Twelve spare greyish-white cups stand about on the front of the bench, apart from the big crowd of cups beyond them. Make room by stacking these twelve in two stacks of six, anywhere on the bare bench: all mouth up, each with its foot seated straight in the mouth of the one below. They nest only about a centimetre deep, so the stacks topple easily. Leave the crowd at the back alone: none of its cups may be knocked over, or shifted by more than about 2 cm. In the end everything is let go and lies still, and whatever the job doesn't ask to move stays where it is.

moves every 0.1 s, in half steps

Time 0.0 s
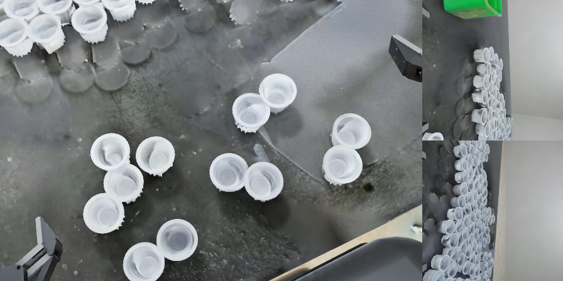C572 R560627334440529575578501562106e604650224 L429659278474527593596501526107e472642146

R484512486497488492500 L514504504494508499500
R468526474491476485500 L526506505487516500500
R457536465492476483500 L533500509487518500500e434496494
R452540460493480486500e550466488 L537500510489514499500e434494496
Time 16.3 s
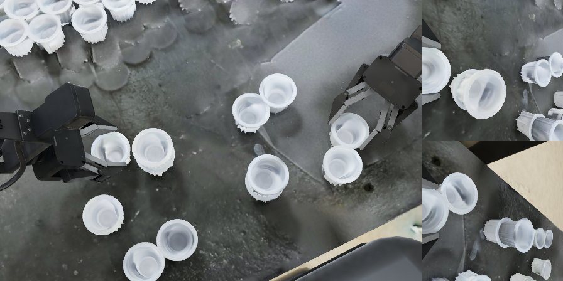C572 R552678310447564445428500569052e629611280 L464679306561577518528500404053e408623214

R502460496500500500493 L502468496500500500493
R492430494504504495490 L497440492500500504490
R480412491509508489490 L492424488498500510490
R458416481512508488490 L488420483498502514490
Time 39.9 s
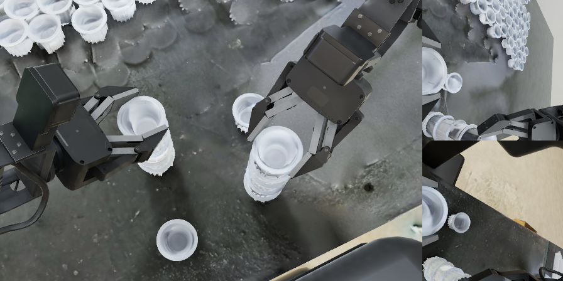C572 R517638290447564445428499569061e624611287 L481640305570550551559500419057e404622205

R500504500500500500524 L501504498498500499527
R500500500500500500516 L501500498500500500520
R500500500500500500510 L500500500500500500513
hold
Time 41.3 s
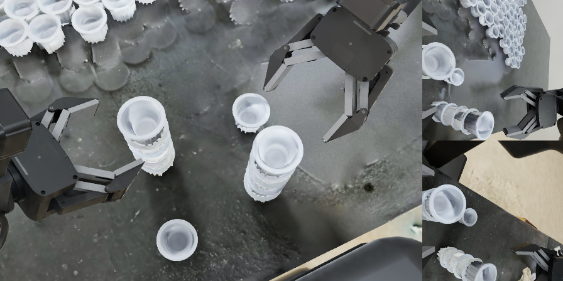C572 R523633301446565447429499571080e625608287 L475632295570549552559501420081e399614193

R499550541 L513540438
R497554536496504498500 L515550443497500501496
R493556534498506499500 L515558448
R494556532498506499500 L517560448
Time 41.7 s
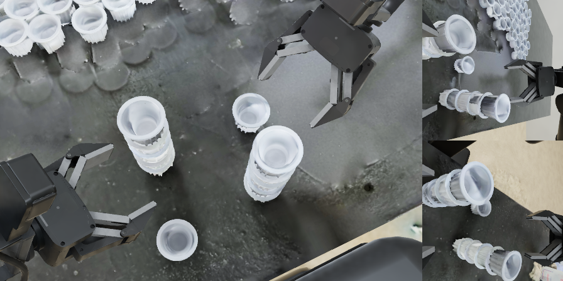C572 R522644309444565448432499573080e622613287 L478641284569550552560502420078e399611182

R494556532497506501494 L515564452e508500458
R494558532497504501494 L514568456e510504463
R493558530498504499495 L515566458
R494554528498506499495 L514566460495500498494
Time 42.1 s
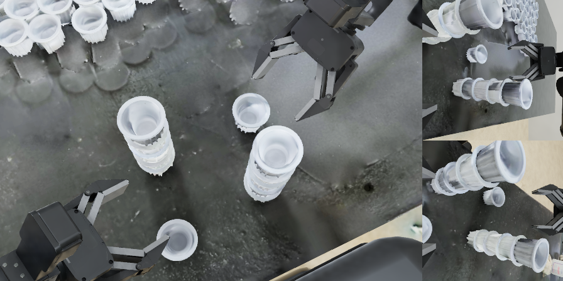C572 R521656316442565450434500575074e618619287 L481653277569550552559502419077e400611175

R494544528 L511562467496500498494
R494538523500504500500 L509554471
R494520513 L506532483
R497516512499504502500 L504526486
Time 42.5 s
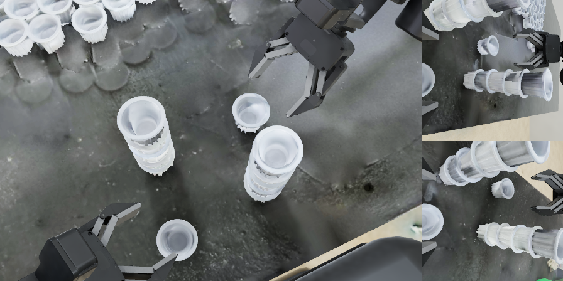C572 R521662320441564451436500577072e615622288 L482661272570550551559501419072e401612172

R496518514 L503524488
R497522512500504500500 L504526486
R496518509 L503522488
R498512508 L502516490
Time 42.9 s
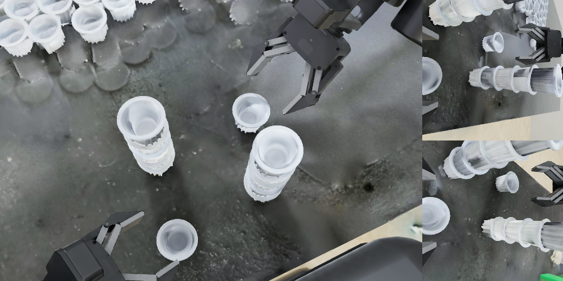C572 R520666322440564453438500579072e614624288 L483665270570550551559501419072e402612171

R498510505500502500500 L503514493
R498508505500504500500 L501514494
R498510505 L502512495
R499510506500504500500 L502512495
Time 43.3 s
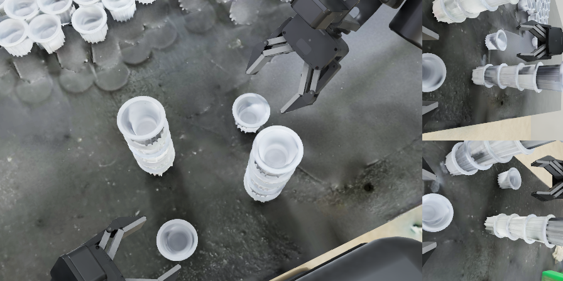C572 R520668323439564454440500580072e613624288 L483668269570550551559500419072e402613171

R498510505 L502512495
R499506502 L502508496
L500502500
hold
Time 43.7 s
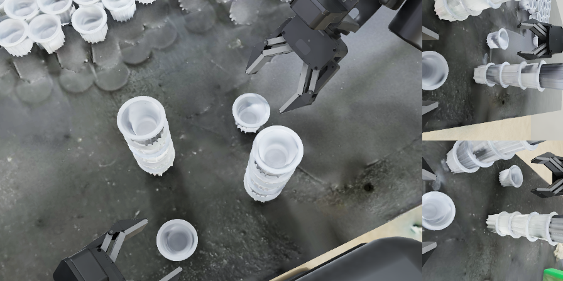C572 R520669324438565455441500580072e613625287 L483669268570550551559500419072e403614171

hold
R482514487 L517516512
R466528473 L530530525
R468536470 L533534524
R477538478 L524534520
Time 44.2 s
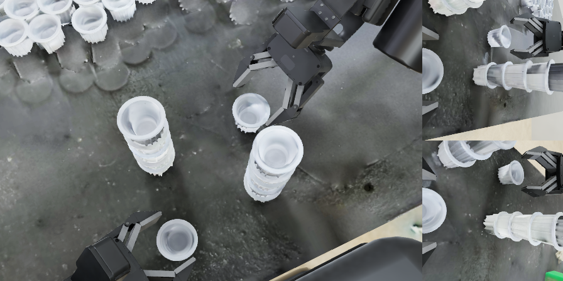C572 R515674320438565455441499581072e611628287 L488675272570550552559500419072e407622173

R487530490 L513530510
R494524493 L507522503
R498514499498500499473 L504512502498500499473
R498510499498500499473 L502508501498500499473
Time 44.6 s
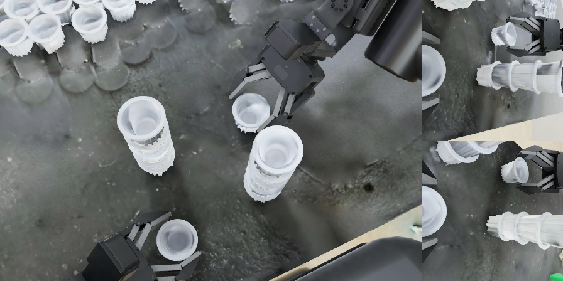C572 R513679319438564455441500581057e609629286 L489678273570550551559500420057e409626174

R500502500500500500482 L499504502500500500482
R500500500500500500494 L500502500500500500495
R500478500500500500494 L498480499500500500495
R500454500500500500494 L498458499500500500495
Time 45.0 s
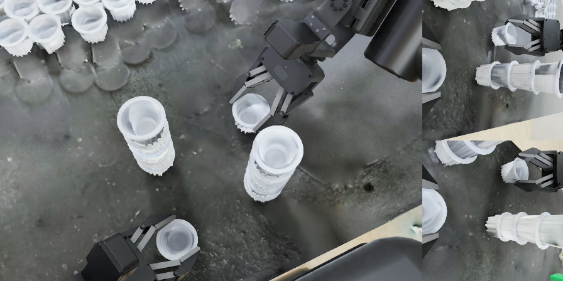C572 R513677319438564454441501581051e610628286 L490676273570550551560499420051e408625174

R510418498505496498504 L488422508500500504505
R516398494507494494500 L479402512496500509500
R523388488510492493500 L468388523497502512500
R527386484510492493500 L461386528499502511500
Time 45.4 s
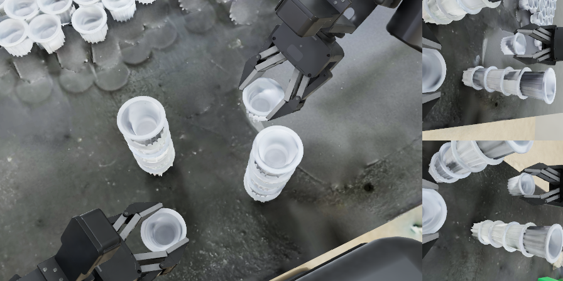C572 R517657316443568454438501578051e615620289 L485658275568556548559496420051e403618178

R532386484510492492500e527456508 L456386533501500512500e481478537
R532386484512490492500e522456510 L455388530500500513500e486486549
R527394484511490494500 L462390531501500512500
R526400486510492493500 L464396532501500512500
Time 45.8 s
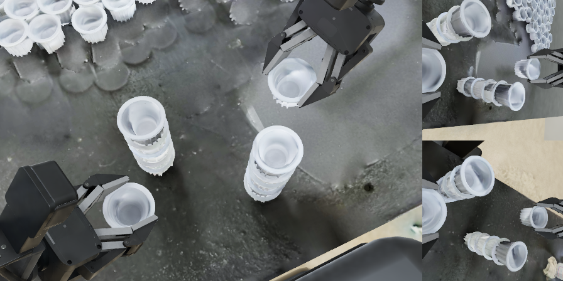C572 R523636312451574455433501574051e620611291 L477638278564563544559497420051e400614188

R521416488510492493500 L467410529499500511500
R518428490512492492500 L470422526499500511500
R514448493510492492500e504456515 L479442521499500511500
R511460496510492493500e502458514 L485454518499500511500
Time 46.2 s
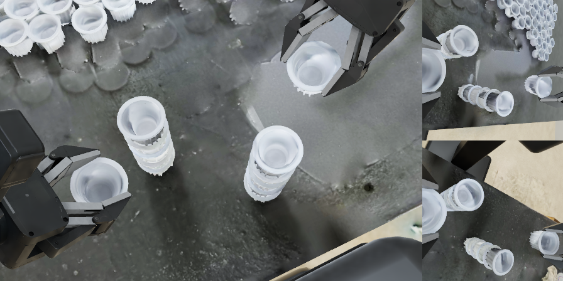C572 R527624310457579457429500570051e620604294 L472626282559569542559498420051e398611201

R507478499506494496500 L494474508e490464522
R501492498 L498486505e490472498
L493500501
hold
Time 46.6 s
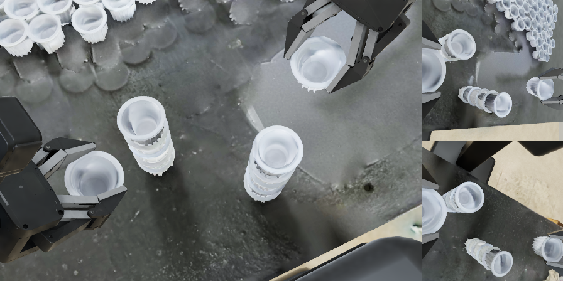C572 R527622310459581457428500569051e620602294 L472624283558570542559500419051e397607204

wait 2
R489498475 L508500530
R479498451 L517500558501500498500
R477498450 L524498557e509492552
R475500449499500502500 L528500555e509486548
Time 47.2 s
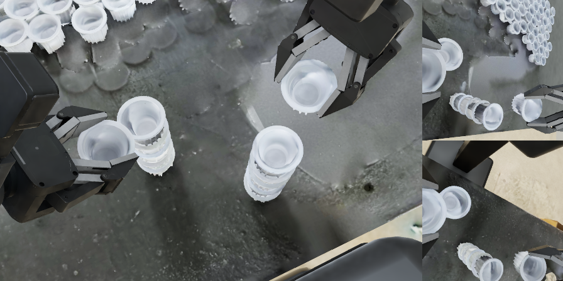C572 R523622302459581457428500569051e620602295 L475624293558569543560499420051e399607213

R472502445e495496506 L525502560503500499500
R473502448497498503500e492496507 L528502555
R479508460 L527508541502502496500
R479514469 L525512531e508494521
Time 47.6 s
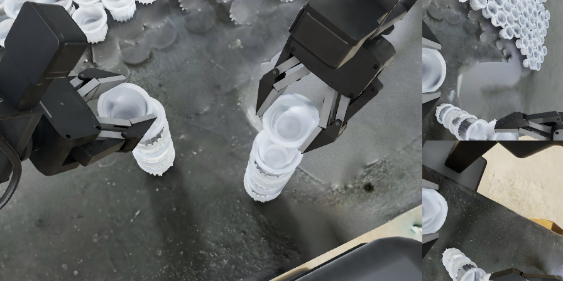C572 R518623293458579456428500569051e618603296 L480625303560567544559500420051e402608221

R485512475 L519512522e501490512
R490512484 L508512512
R493514490 L507512510
R495512491499500502500 L508512506
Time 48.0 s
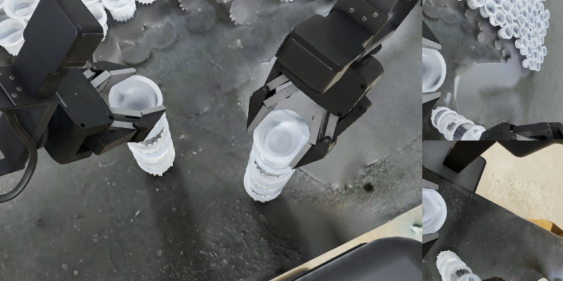C572 R517625290458579456428500569051e617604297 L481627306559567544559500420051e403607223

R495508491 L509510504501500498500
R498506495497500503500 L506508501502500495500
R499506497494500504500 L503508497502500495500e491502481
R501506503493502506500 L498510495505500494500e490502473
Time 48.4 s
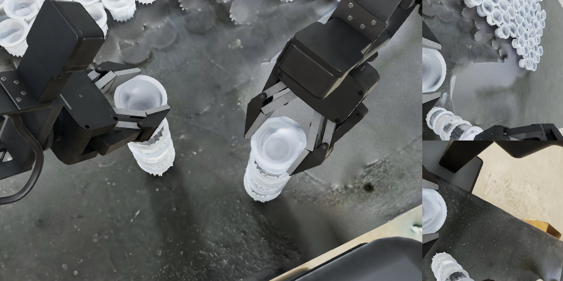C572 R516627289456577454427500569051e618606295 L482628307562564546560500420051e402608221

R502506505492502507500 L497506497505500494500
R504504506490502508500 L497508492504500491500
R504504506490502508500 L496504494507500490500
R506504507490502508500 L494508493507500490500
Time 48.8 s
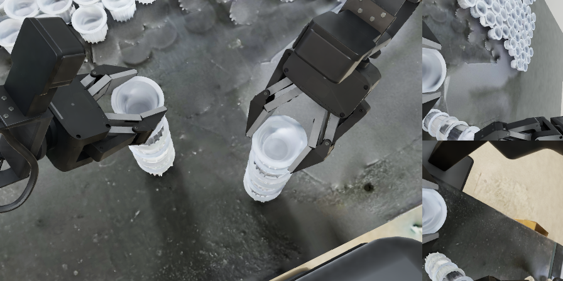C572 R516627289451571449427499568051e621607292 L482629306566557549560500420051e401610214

R506504507490502508500 L497506492507500490500
R504504506490502507506 L497506492505500489500
R502504505490502507500 L499504493505502489500
R503504503494502504508 L500506496502500495508
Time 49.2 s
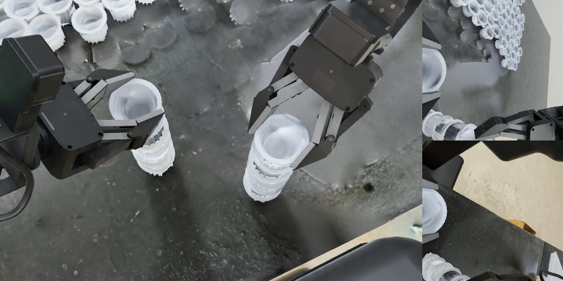C572 R517627290448565445427499568052e623607290 L481629306570550551559500420051e400612208

R501504503 L501506498
R500504500498502499514 L503502499500500500514
R500506500 L503502497
R500504500498500499525 L503502497500502500527
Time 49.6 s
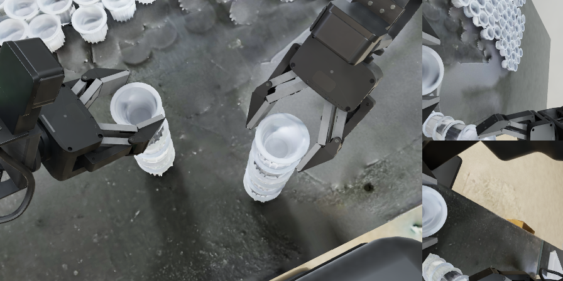C572 R517628290447564445428500569066e623607290 L481630306570550551560500420065e400612208

R500500500500500500518 L503500497500502500519
R499498502500500500511 L503500499500500500512
hold
hold
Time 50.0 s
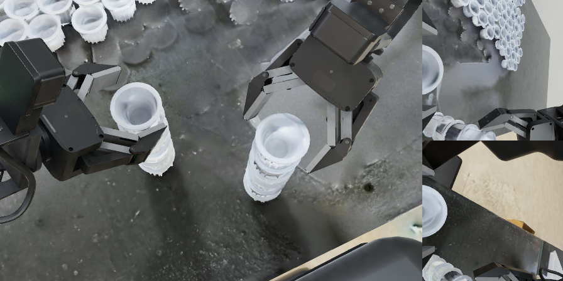C572 R517628290447564445428500569080e623607290 L481630306570550551560500420081e400612207

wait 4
R515498516 L483496488
R529494529 L467492476
R540492542 L449490468
R542492543 L448492465
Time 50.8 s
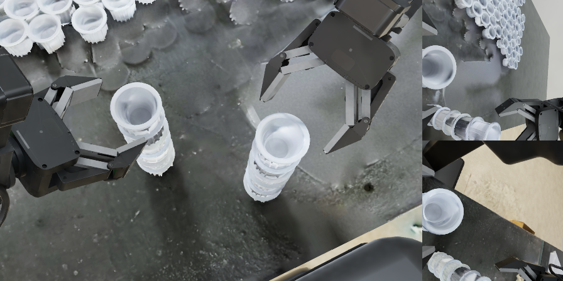C572 R523626296448564444427500568080e626604288 L475628300570550551559499419081e397608200

R536494541 L452496471
R520496523 L474498486
R517496516 L479498488
R520496518 L479496484
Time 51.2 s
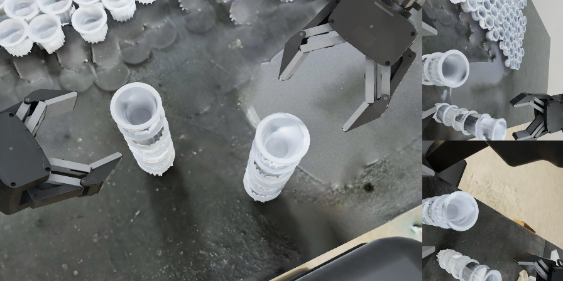C572 R527625301447564444427500569080e628602287 L469627296570550551559499419081e395604193

R519498520 L474496484
R515498516 L480498486
R512498512 L484498491
R510498511 L488498492
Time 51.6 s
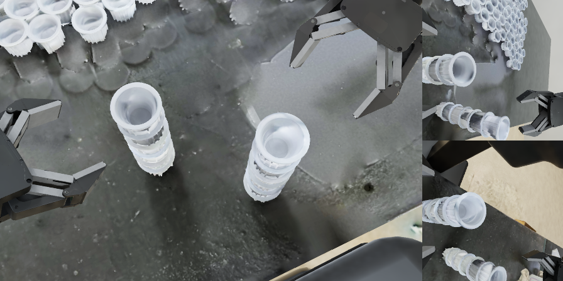C572 R530625304447564444427500569080e629601286 L466627294570550551559499419081e395601188

R509498509 L488498492
R509498509 L488498492
R509498509 L490498493
R509498509 L489498495
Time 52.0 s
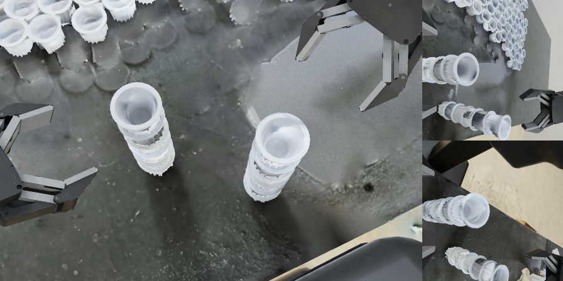C572 R532624306447564444427500569080e629600286 L464626292570550551559499419081e395599186

R506498505 L493498497
L496498500
hold
hold
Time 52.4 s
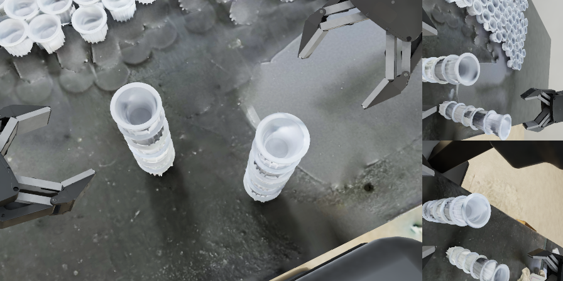C572 R532624306447564445428500569080e629600286 L463626292570550551559499419081e394599185

hold
hold
hold
hold
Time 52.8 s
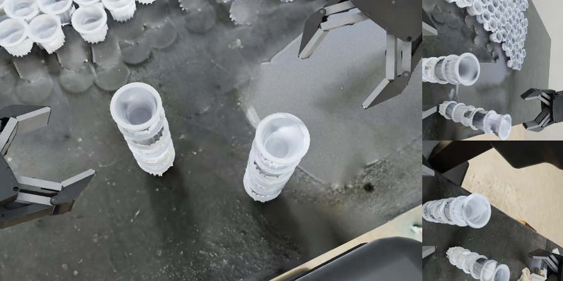C572 R532624306447564444428500569080e629600286 L463626292570550551559499419081e394599185

hold
hold
hold
hold
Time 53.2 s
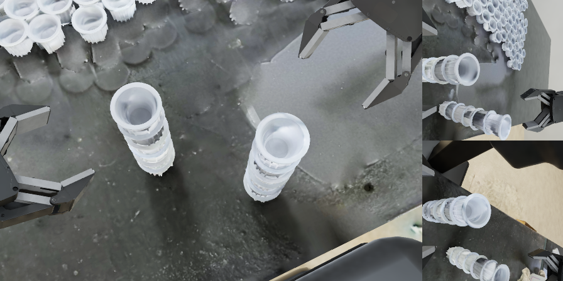C572 R532624306447564444428500569080e629600286 L463626292570550551559499419081e394599185

hold
hold
hold
hold
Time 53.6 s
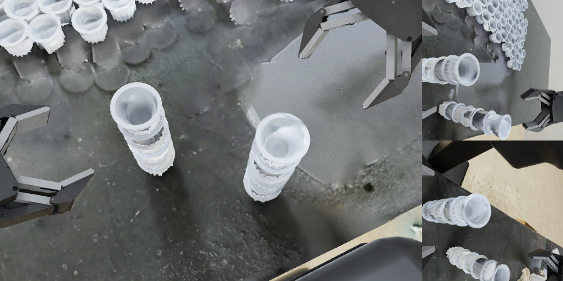C572 R532624306447564444428500569080e629600286 L463626292570550551559499420081e394599185

done
